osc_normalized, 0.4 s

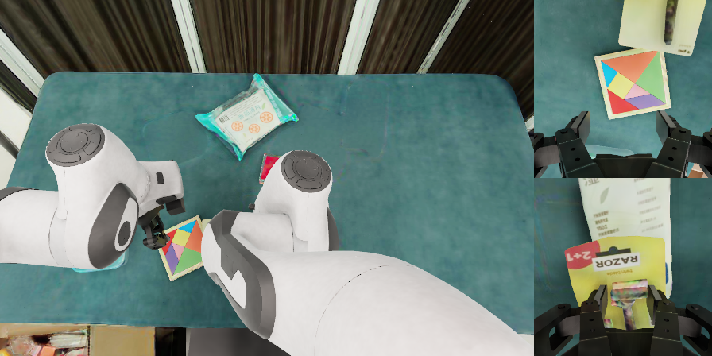R 404 29 105, -1 20 -98, -100 -5 0, 38. L 402 237 150, 1 -3 -100, -94 -34 0, 63. Camera 203 -8 849, 41 4 -91, 8 -100 -1

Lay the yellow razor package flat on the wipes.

[-0.019, -0.207, -0.039, 0.004, -0.012, 0.028, 1.00, 0.001, 0.011, 0.003, -0.001, 0.005, -0.007, -0.49]
